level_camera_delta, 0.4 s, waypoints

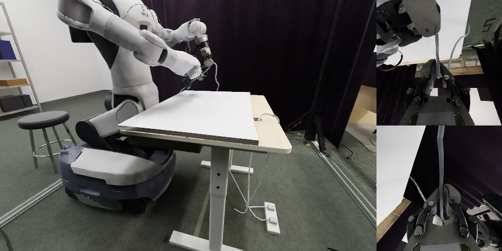R 84 99 1213, 26 26 93, -50 -79 35, 7. L 147 31 1177, 32 93 -19, 51 0 86, 6. Camera 222, -1 36 93, 100 2 0

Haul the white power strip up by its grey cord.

R500501499500500500493 L500499499500500500540
